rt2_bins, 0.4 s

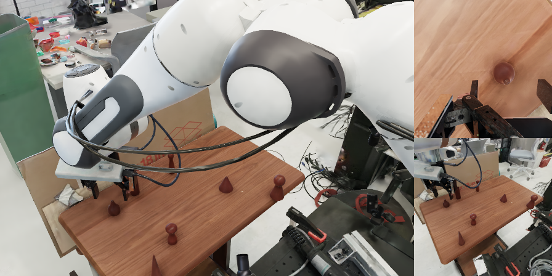R 661 219 59, 0 0 -100, 70 71 0, 72. Camera 25 443 713, 61 -51 -60, -64 -77 0

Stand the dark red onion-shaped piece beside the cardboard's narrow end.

0 129 128 113 128 128 128 47
